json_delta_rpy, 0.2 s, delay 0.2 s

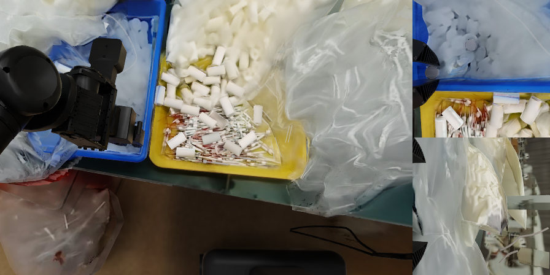R 364 -437 246, 89 37 -27, 38 -92 -1, 94. L 329 388 73, 0 -10 -99, -9 -99 10, 18. Camera 175 241 780, 22 0 -97, 2 -100 1

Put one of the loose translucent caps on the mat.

{"left": {"position": {"x": -18.6, "y": -19.5, "z": -1.3}, "rotation": {"roll": 1.4, "pitch": -1.1, "yaw": 0.6}, "grip": 0.12}}
